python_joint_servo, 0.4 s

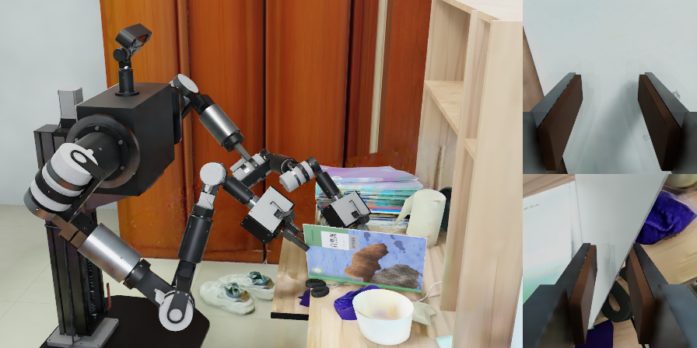R joints 140 -92 -113 -114 -10 111 39, 628 -250 128, 82 -10 -57, -27 -94 -22, 15. L joints -138 -109 150 -62 -7 62 -37, 796 -38 28, 62 -36 -69, -50 -86 0, 30. Torso joints 440. Base. Camera 768 -1684 843, -16 92 -34, 98 18 0
right.servo_j([2.437, -1.607, -1.973, -1.982, -0.177, 1.942, 0.683])
right.gripper.move(0.015)
left.servo_j([-2.403, -1.896, 2.618, -1.074, -0.119, 1.081, -0.644])
left.gripper.move(0.030)
torso.move(0.440)
base.move(0.000, 0.000, 0.000)

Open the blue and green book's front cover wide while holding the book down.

right.servo_j([2.411, -1.608, -1.921, -1.975, -0.187, 1.952, 0.742])
right.gripper.move(0.022)
